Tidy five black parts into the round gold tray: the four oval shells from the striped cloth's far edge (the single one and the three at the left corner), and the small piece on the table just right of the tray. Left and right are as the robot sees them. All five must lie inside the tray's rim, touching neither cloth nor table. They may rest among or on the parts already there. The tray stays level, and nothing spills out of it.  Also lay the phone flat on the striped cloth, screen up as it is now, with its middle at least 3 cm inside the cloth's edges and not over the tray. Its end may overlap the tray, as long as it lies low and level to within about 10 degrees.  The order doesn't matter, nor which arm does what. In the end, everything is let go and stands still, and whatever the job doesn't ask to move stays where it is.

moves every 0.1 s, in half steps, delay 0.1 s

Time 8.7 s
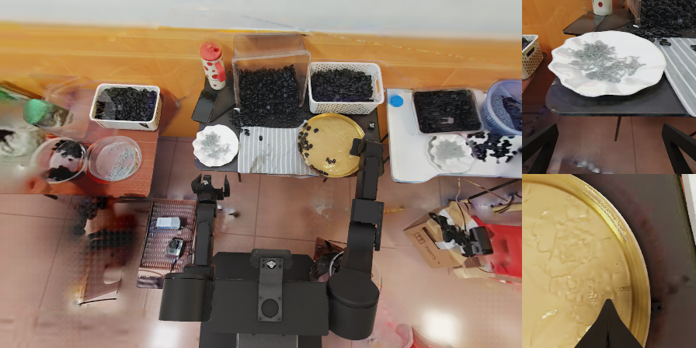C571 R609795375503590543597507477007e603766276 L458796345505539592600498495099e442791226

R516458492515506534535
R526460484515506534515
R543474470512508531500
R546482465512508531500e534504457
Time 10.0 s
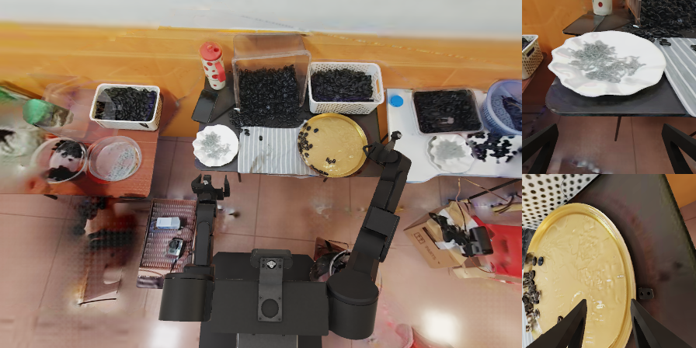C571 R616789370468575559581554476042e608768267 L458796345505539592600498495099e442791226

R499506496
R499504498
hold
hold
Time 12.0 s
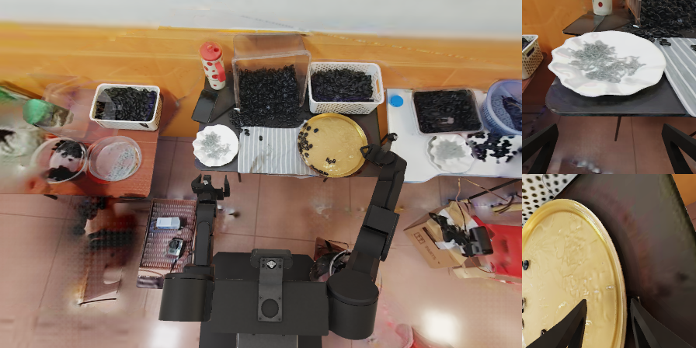C571 R616797372468574559581554476042e609767268 L458796345505539592600498495099e442791226

R502506499
R500506497
R500506497
R500506497
R500506497
R500506497
R508506494
R515506493
R527506489
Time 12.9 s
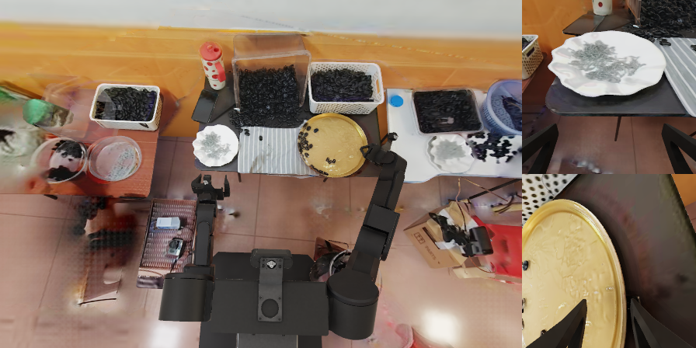C571 R616797372467574559581554477042e610766268 L458796345505539592600498495099e442791226

R537506485
R543506486
R544506485
R533506486
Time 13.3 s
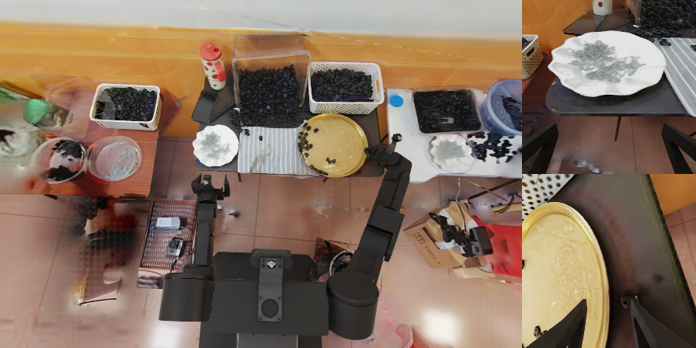C571 R621797371467574559581554478042e612765268 L458796345505539592600498495099e442791226

R524506488
R511478494
R506454495
R507448489498498481500
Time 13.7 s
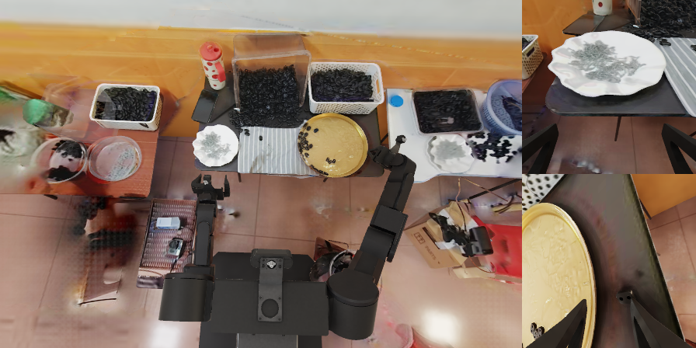C571 R624797368467577555580554473042e614763267 L458796345505539592600498495099e442791226

R510444487499494464500e526488479
R505454483496492460500e531486478
R502466480493492457500
R494474489493492459500
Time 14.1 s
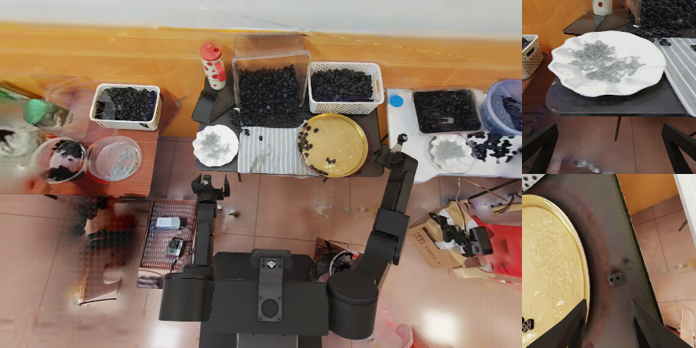C571 R627793364487586549590531470042e617762264 L458796345505539592600498495099e442791226

R489484493494490461500
R493494498493490462500
R495502497493492462500e515484503
R493496501498494478500e514486501
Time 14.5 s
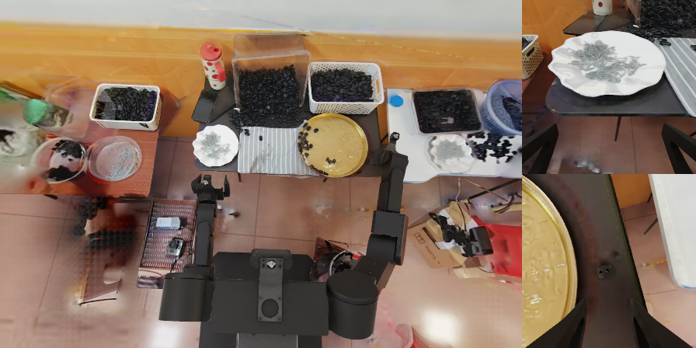C571 R627795362507591540596505472042e619761264 L458796345505539592600498495099e442791226

R494482505502492490500
R496476508506496498500
R498476507506498498500
R496476508506498498500
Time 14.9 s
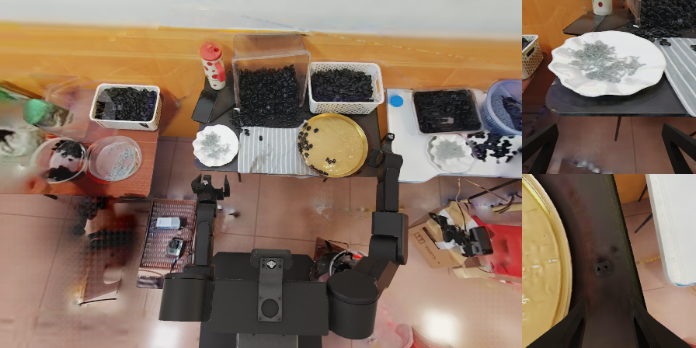C571 R627796362510592539596501473042e620759264 L458796345505539592600498495099e442791226

R496476508506498498500
R498480507
R501488504
R501494502
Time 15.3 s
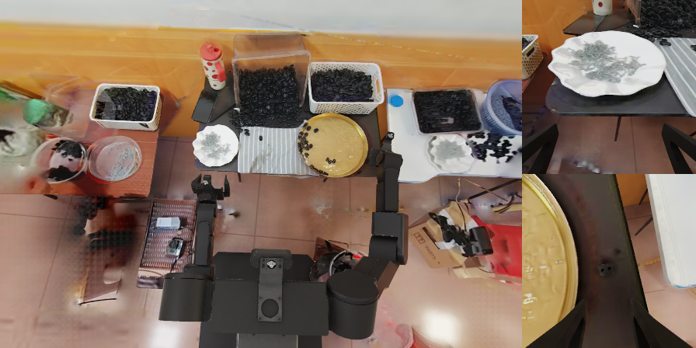C571 R626794362510591541597500475042e620759264 L458796345505539592600498495099e442791226

hold
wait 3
R503506526500476500492
R506512549500452500492
R524522545496474501494
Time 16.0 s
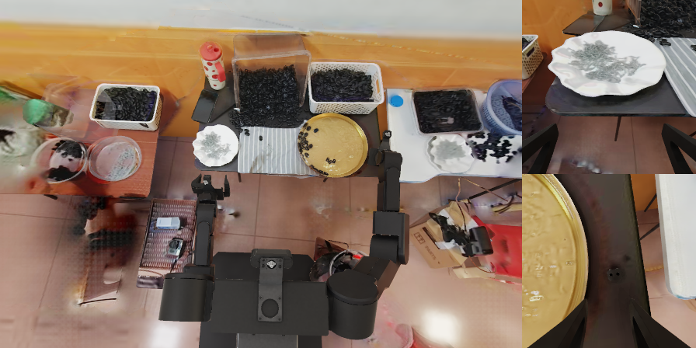C571 R624794367503590544600499495034e621757266 L458796345505539592600498495099e442791226

R528528531
R507538512494502502500
R495538504
R487530503
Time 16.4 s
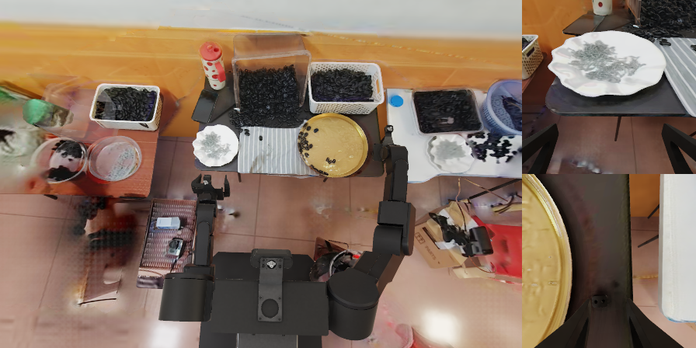C571 R630797371503590543600499495034e622752271 L458796345505539592600498495099e442791226

R483528504
R481524505
R480520504
R481516505
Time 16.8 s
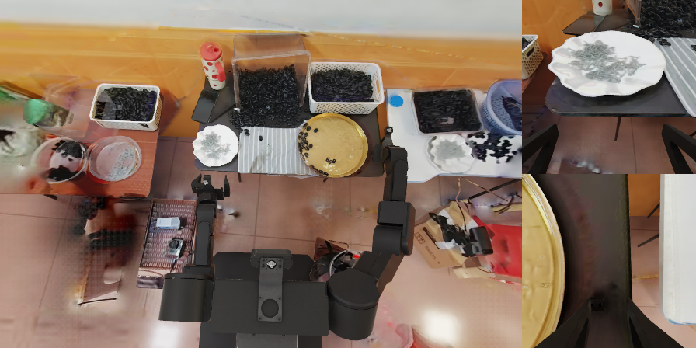C571 R630799371503590543600499494034e621752272 L458796345505539592600498495099e442791226

R481514505
R481514505
R481512505
R483510504
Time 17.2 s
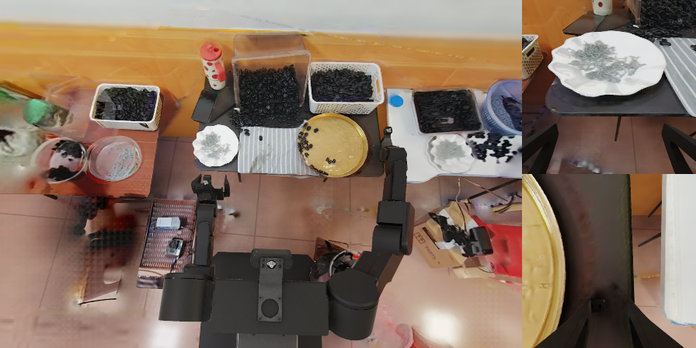C571 R629800371503590543600499495034e621752272 L458796345505539592600498495099e442791226

R490510500
R494508499
R496508498
R496508498
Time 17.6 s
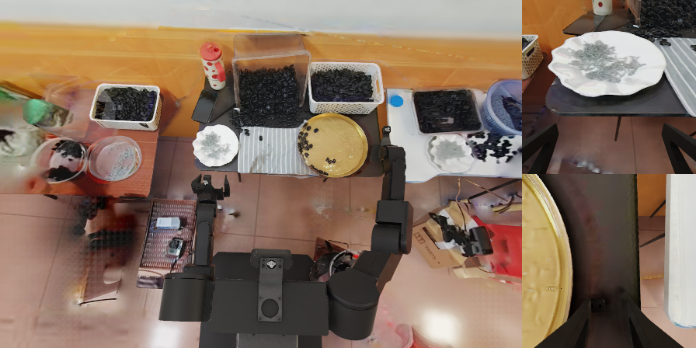C571 R628800372502590543600500495034e620753273 L458796345505539592600498495099e442791226

R497506497
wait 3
R499492498
R499484498
R490484503
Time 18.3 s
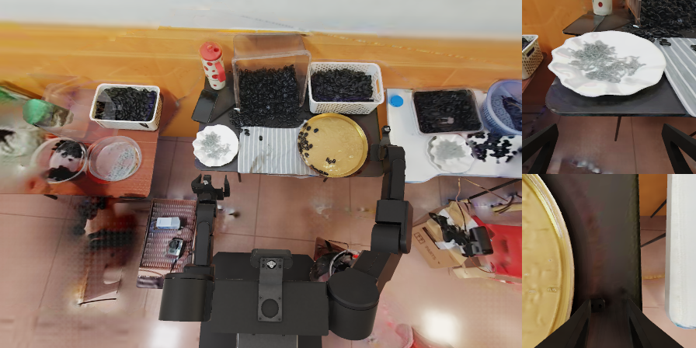C571 R628800371502591542600500495034e620753273 L458796345505539592600498495099e442791226

R484486505
R484492508
R491498505
R503504500
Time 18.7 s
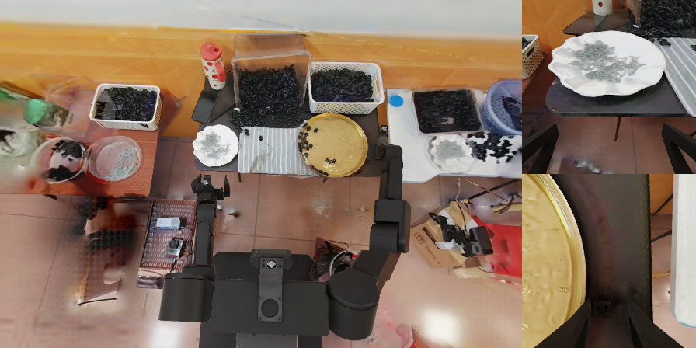C571 R625800372501591542600501495034e619753273 L458796345505539592600498495099e442791226

R504510499
R505510496
R503506495
R505502496
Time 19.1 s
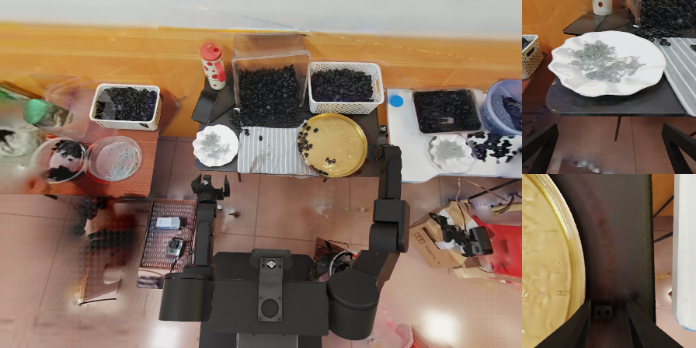C571 R625801373502590543600500495034e619753273 L458796345505539592600498495099e442791226

R505500496
R506502495
R505500496
R505500496
R505502496
R505502496
R505502496
R505502496
R505500496
R505500496
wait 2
R499502498500500500466
R497502503500500500466
R495500504500500500479
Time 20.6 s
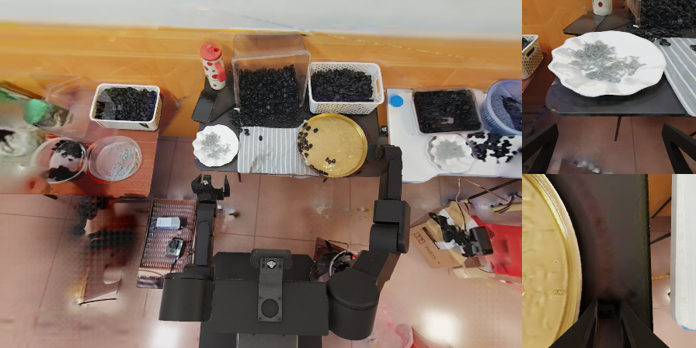C571 R626801372502590543600500495018e619754273 L458796345505539592600498495099e442791226

R497502503500500500485
R488470504500500500485
R484438505500500500485
R454422522
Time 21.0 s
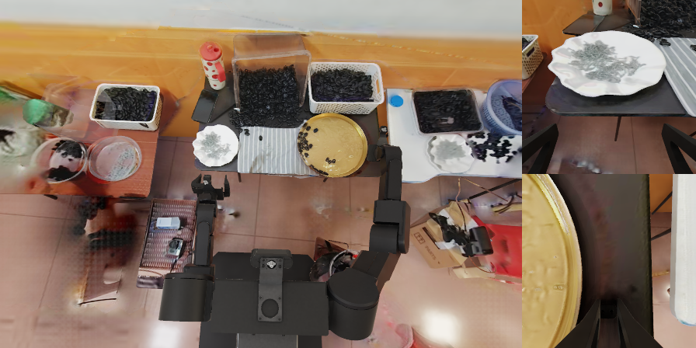C571 R625800371503592540600500495016e619754273 L458796345505539592600498495099e442791226

R429414540510498500490
R413450545511496501490
R400484548510494502490
R428512538507496502490
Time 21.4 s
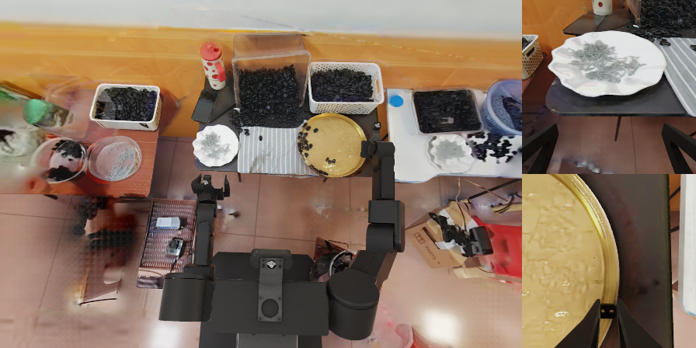C571 R613796373503592539600499494016e616756275 L458796345505539592600498495099e442791226

R457524530508498501490
R491514518
R499498511
R494490512
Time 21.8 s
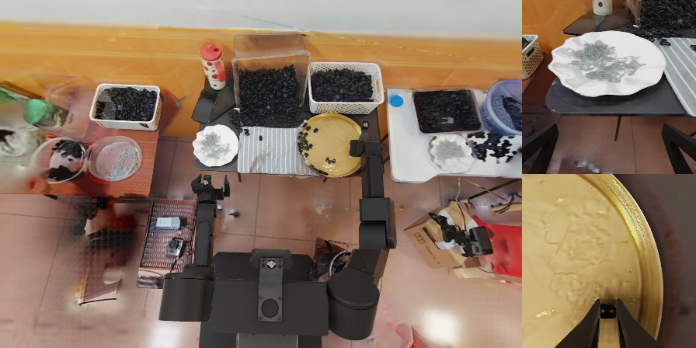C571 R608799376502591542600500495016e612758277 L458796345505539592600498495099e442791226

R494488512
R494488512
R494488512
R493488511
R495492509
R498492507
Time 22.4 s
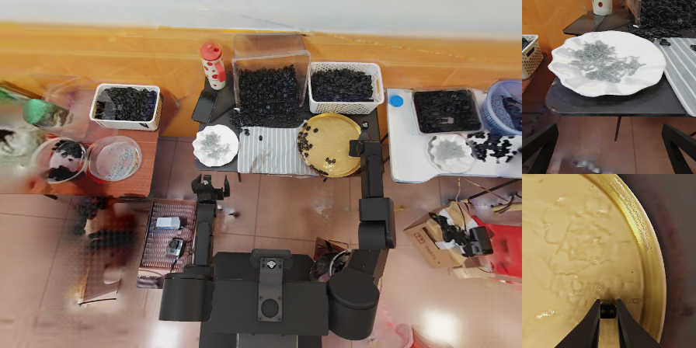C571 R607799376502591542600500495016e611758277 L458796345505539592600498495099e442791226

R499492506
R499490506
R501492504
R500494503
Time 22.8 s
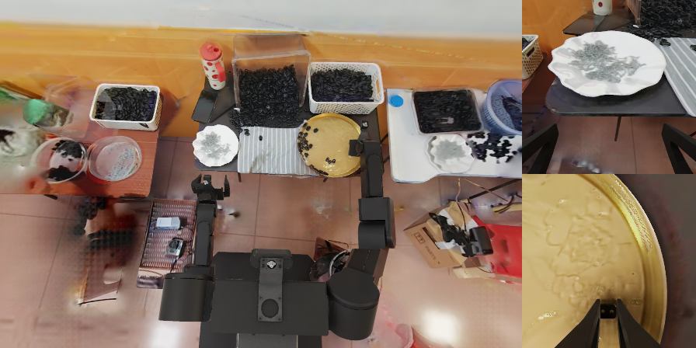C571 R607799377502590543600500495016e611758277 L458796345505539592600498495099e442791226

hold
hold
hold
R500498500500498500520 L510466510486502501460
R500498500500500500520 L520434518474502503460
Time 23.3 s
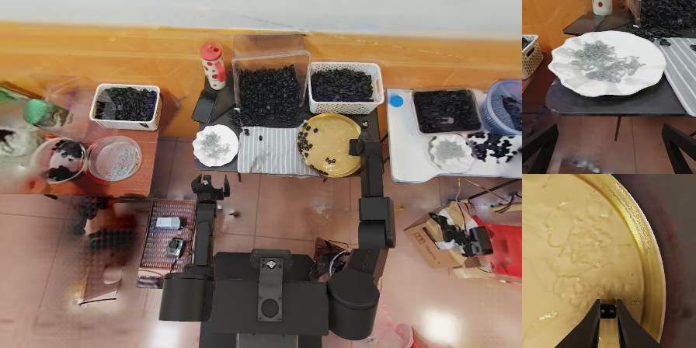C571 R607799377502590543600500495017e611758278 L458800344505549587600498495086e442791231

R502472496500500500518 L548398556480504504460
R498446491 L575406576478506502467
R501432473 L595446582474508500483
R505436452 L594480581468506502494
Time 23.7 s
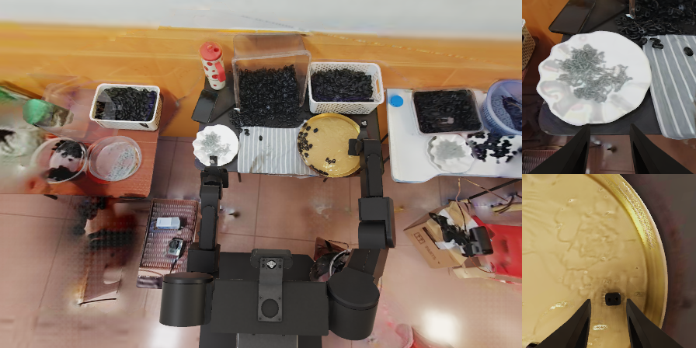C571 R604792375501591541600501496034e613758276 L469783356505563577600500494031e448790251

R517452429 L591504580461506503500
R512484410e552504421 L594506584461506503500e541446636
R505488411e553496423 L592506585463506505500e536434636
R509478413499496493500 L591510580461508506500
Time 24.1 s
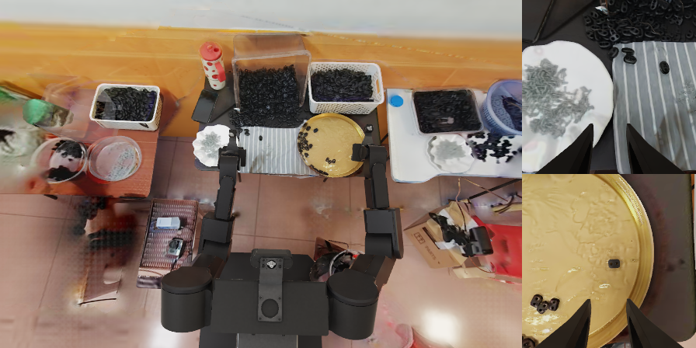C571 R605785362501590543600501494034e618759267 L484782371504581558600501492031e458780277

R503486443 L594514578458506503500
R500496474 L597516575457506504500
R506498492e526472491 L584530568471506506500e541400598
R509502492e532466492 L573546562483504504500e531410576
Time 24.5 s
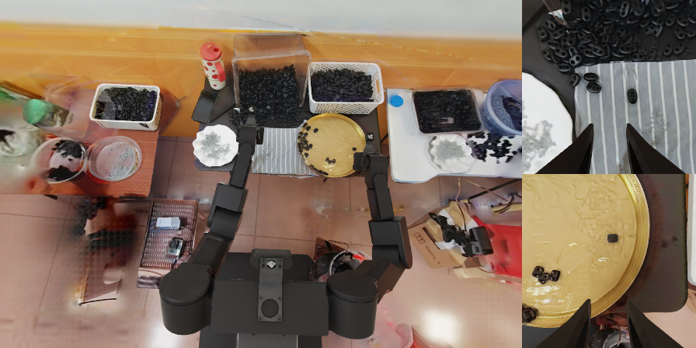C571 R604783356500590543600502496034e622759261 L500782385506591541599498489031e466767296

R518502488498500494500 L534572526488502507500
R513490497 L513586497487500503500
R506494498 L506556488494502502500
R503500497e517480499 L506532488493502501500
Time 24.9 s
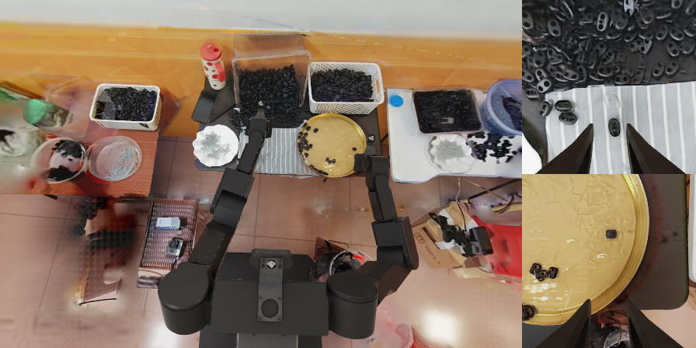C571 R605784355501591542600501495034e625756260 L506791392504593536599500489031e469757305

R505502496e517480499 L506510495
R506500498 L506504498
L505504496
R496500501 L505504496
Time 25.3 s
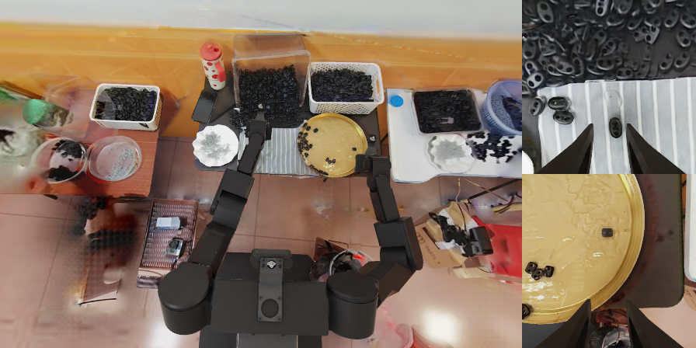C571 R606784354502591542600500495034e627754260 L505794391504594534599500489031e469758304

R496500501 L506502498
L504500499
L503502497
hold
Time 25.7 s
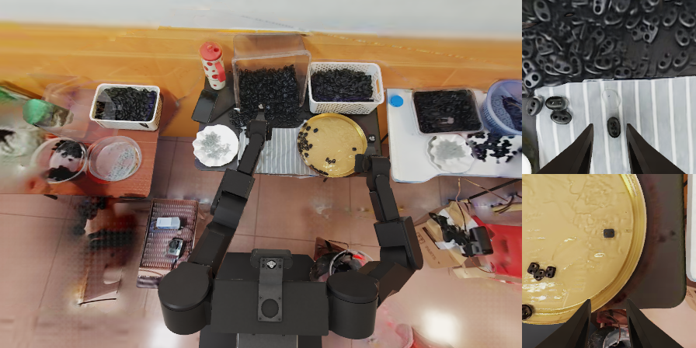C571 R605784354501591542600501495034e627753260 L506794391504594534599500489031e470758304

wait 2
L505512496
L508528491
L507534489
L503538487
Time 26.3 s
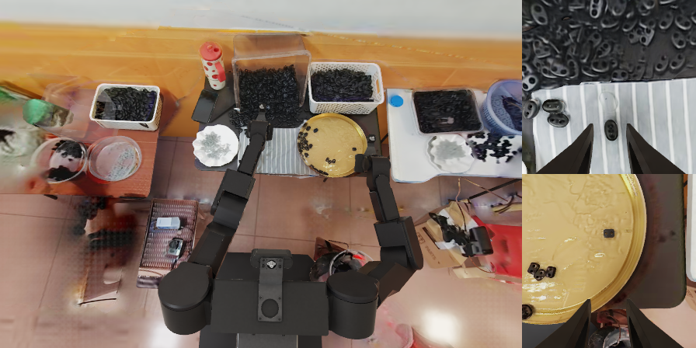C571 R606784354501591542600501495034e627753260 L507796390505593535599499488031e470758304

L498526494e490498503
L497512497e489496506
L487504503501500507500
L478504505
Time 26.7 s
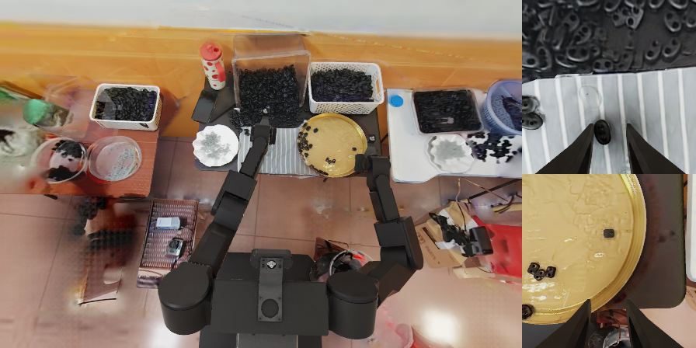C571 R606784354501591542600501495034e627753260 L510799389506594533599498487031e470758304

L481504505
L484500505
L487500503
L493498503
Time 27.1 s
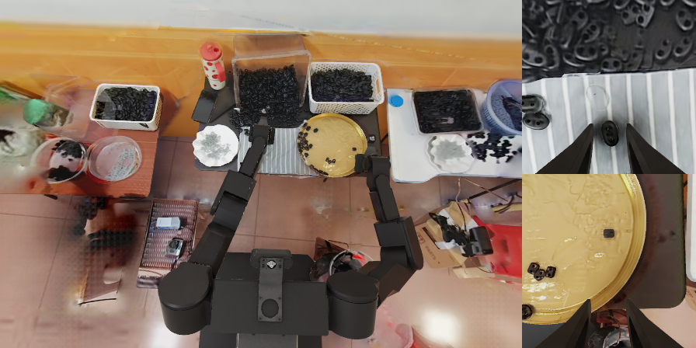C571 R606784354501591542600501495034e627753260 L508800389505594533599499488031e470758304

L497498503
L497498503
hold
hold
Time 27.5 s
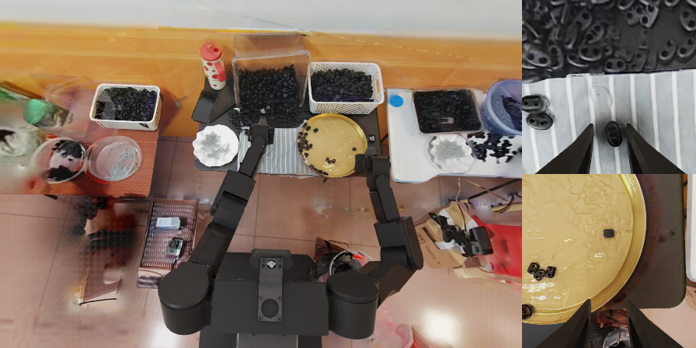C571 R606784354501591542600501495034e627753260 L508800389504594533599500488031e470758304

hold
hold
hold
L502500499500500500469
L503500500500500500469
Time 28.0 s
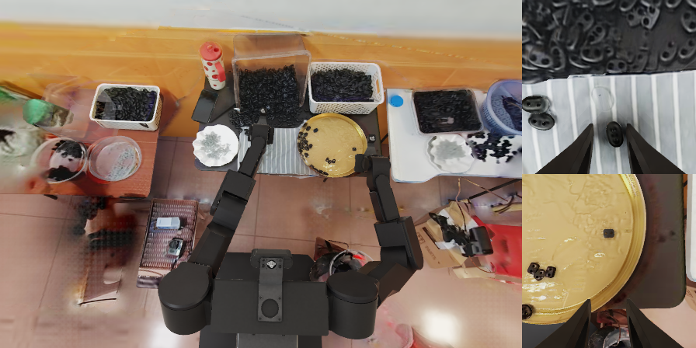C571 R606784354501591542600501495034e627753260 L508800389504594534599500488018e469758304

L512474498508512494483
L517450496515526490486
L529440494521530485486e458518490
L535454489519528485486e462514492
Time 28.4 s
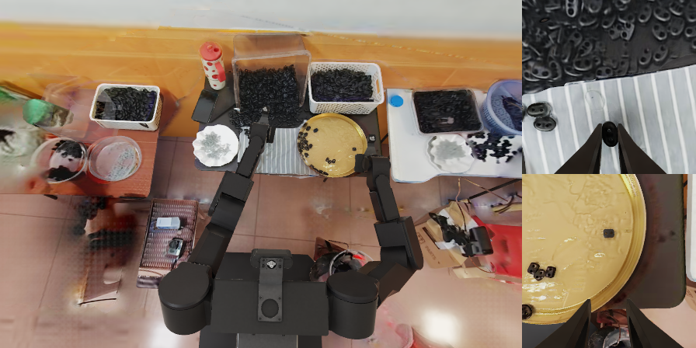C571 R606784354501591542600501495034e627753260 L511792389515591539597494475015e467760303

L544470485521530491490
L565478478519530485490
L571490473517532486490
L571494473516532487490e491506495
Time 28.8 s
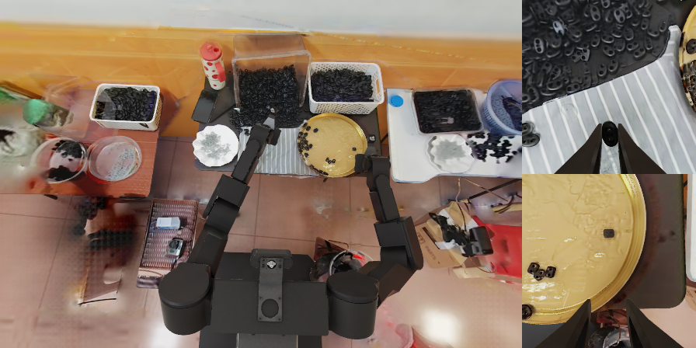C571 R606784354501591542600501495034e627753260 L520788388528584546590494456015e463761302

L569496474514530486490e489502499
L562500478518532490490
L560500479516530487490
L562506475514530489490
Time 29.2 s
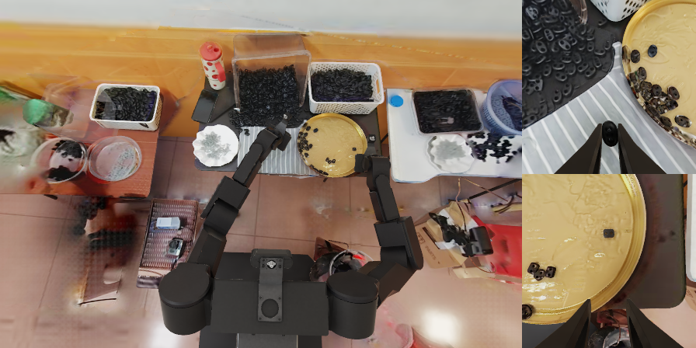C571 R606784354501591542600501495034e627753260 L535785384548573548575494434015e462762302

L564512474513530487490
L567514474511530488490
L565514475512530490490e507478518
L571508476512530490490e512470524
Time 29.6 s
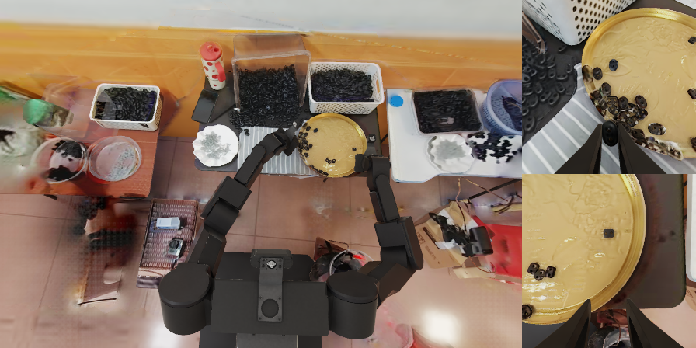C571 R606784354501591542600501495034e627753260 L548787380565563544559496419015e463760303

L567514481512524496490
L564528484506516495490
L559552478500510497490
L548564479
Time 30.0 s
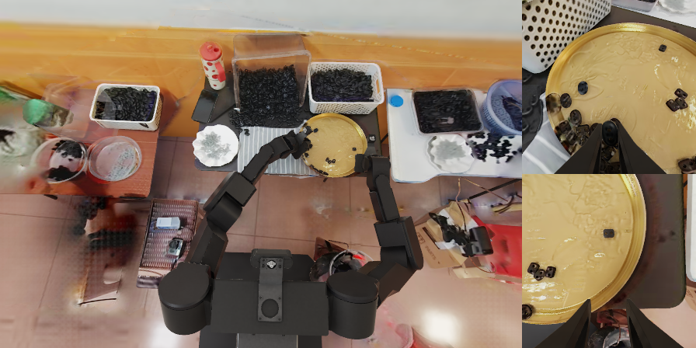C571 R606784354501591542600501495034e627753260 L560790377573556540548500412015e467756306

L521546491
L508522494
L504498499
L506494498
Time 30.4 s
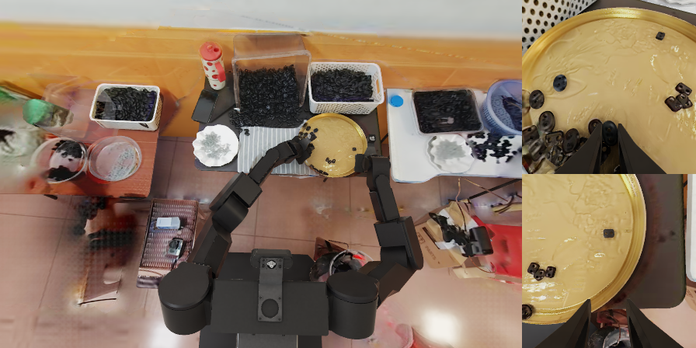C571 R606784354501591542600501495034e627753260 L561796376572558539548499412015e471755306

L506496498
L506496498
L506496498
L506496498
L506496498
L506498498
L502498499
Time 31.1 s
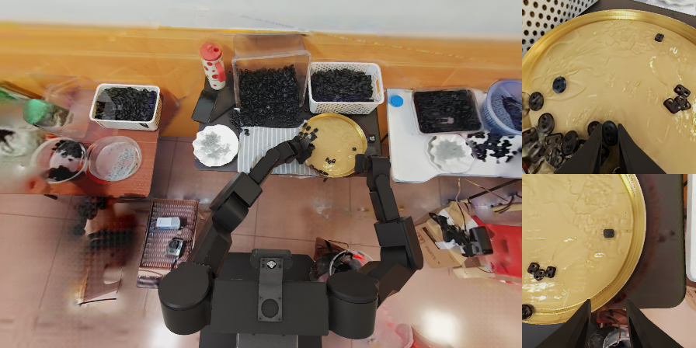C571 R606784354501591542600501495034e627753260 L562796376572557538548499412015e471755306

hold
hold
hold
L498500501500500500536
L498502501500500500536
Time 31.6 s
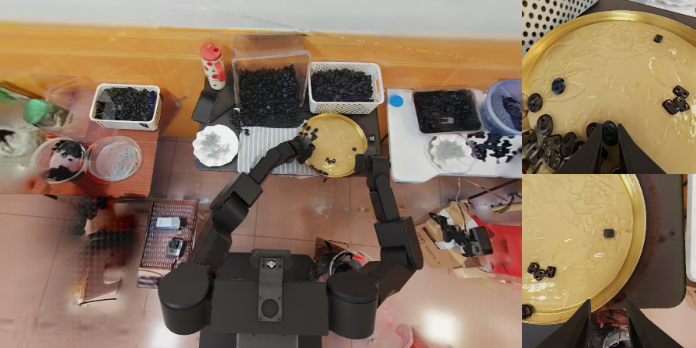C571 R606784354501591542600501495034e627753260 L562796376572557538547499412019e471755306

L498500501500500500530
L498500501500500500510
hold
hold
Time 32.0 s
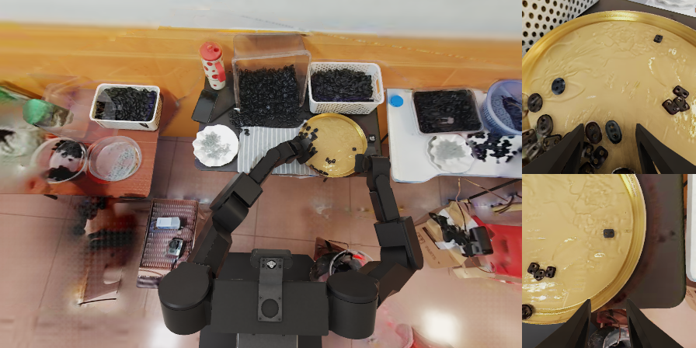C571 R606784354501591542600501495034e627753260 L562796376572557538547499412049e471755306

hold
L487468503494490508500
L472436507487478513500
L459414513489476506500
L436432516487478506500
L406472524483474511500
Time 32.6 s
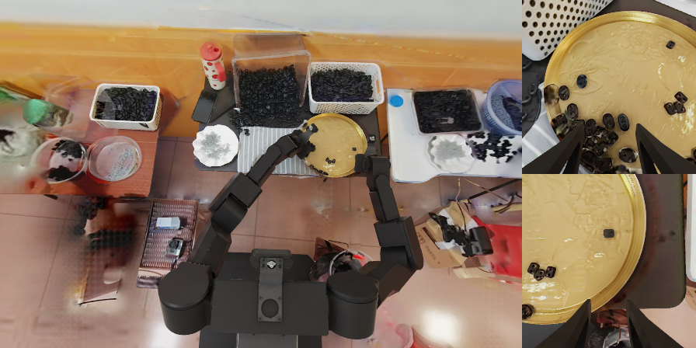C571 R606784354501591542600501495034e627753260 L554784378559570541560497420049e468756305

L395490529484472513500e447498507
L396494525484472513500e448492509
L396498525485476517500
L406490527486476514500
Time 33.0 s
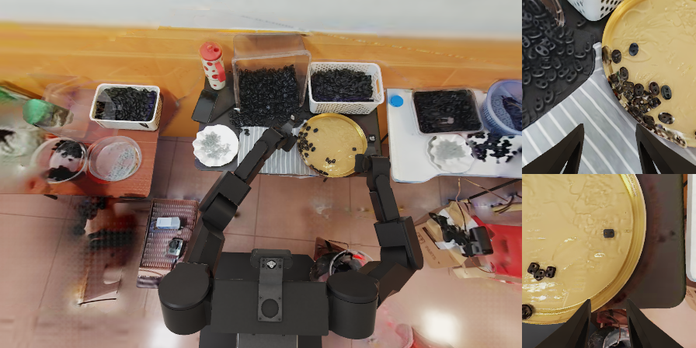C571 R606784354501591542600501495034e627753260 L532785383541581541576494435049e460755307

L406490527484474515500
L399490531484474515500
L393494533484472515500
L388500534484470515500
